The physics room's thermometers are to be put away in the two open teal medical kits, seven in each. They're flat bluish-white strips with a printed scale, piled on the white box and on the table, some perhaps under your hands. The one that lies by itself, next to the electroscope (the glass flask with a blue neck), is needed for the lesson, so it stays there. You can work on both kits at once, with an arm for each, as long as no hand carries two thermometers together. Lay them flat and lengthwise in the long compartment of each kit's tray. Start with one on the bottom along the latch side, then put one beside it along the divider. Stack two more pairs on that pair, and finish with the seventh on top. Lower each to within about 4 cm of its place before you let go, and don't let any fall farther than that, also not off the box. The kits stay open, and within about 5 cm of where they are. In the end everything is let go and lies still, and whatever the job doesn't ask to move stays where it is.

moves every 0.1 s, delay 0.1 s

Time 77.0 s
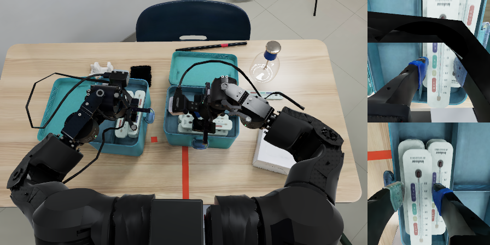C568 R511682323473596505507496600030e569628288 L461681330500596526600503491031e430635272

R497501504 L504504506500501500500e501495508
R497501504 L502503506
R497501504 L502503508
R498501504 L504503506501501500500
R498500503 L503502503
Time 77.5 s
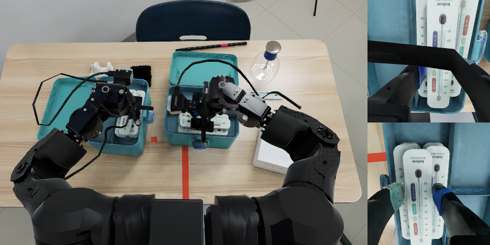C568 R510683324473596505507496600030e568629289 L463683332500597526600502490031e432634275

R498499502
R499499502
R499499501
hold
hold
hold
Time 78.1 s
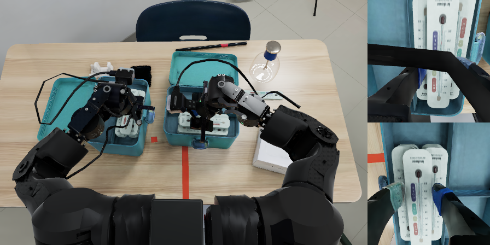C568 R510683325473596506507496600030e567629289 L464683333500596526599503490031e432635275

hold
hold
R500500500500500500519 L500500500500500500519
R500500501500500500519 L500500500500500500519
R500500500500500500511 L500500500500500500512
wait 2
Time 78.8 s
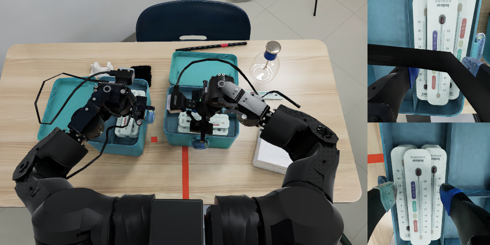C568 R510683325473596506507496600048e567628289 L464683333500596527599503490048e432634276

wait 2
R503485499500500498500 L497485499499500500500
R505470497 L495470498498500501500
R514469494501500496507 L483469495496500501506
R527479490501501493507 L472476491495499500506
R531484486500500493500 L464482487493498501500e476475492
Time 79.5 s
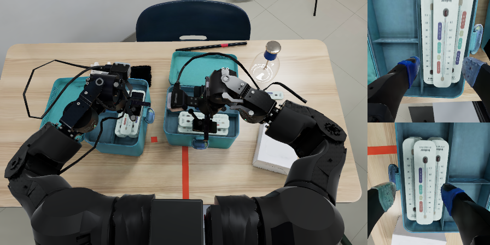C568 R513674322478597505505496600052e570625290 L460675331500598521599503488052e429631276

R518490491500500496500e515484498 L477490491496499501500e482478496
R520496492500500496500e515485495 L474495492497499503500
R527501486499500494500 L472498488495500501500
R529502484499501494500 L469500486494499501500
R523501487500500495500 L473501487494498501500e487482491
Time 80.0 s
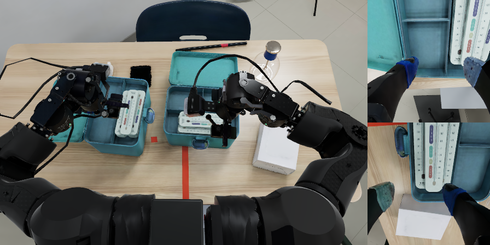C568 R526671317487599506505495600054e579619286 L448671326499599514599503487054e422623273

R513501492499500497500 L483501491496498501500e490484496
R511502492499500498500 L484498495498498502500
R512502492499500498500 L486498497
R512502491499500498500 L486500494498499500500
R509502493499500498500 L488500494
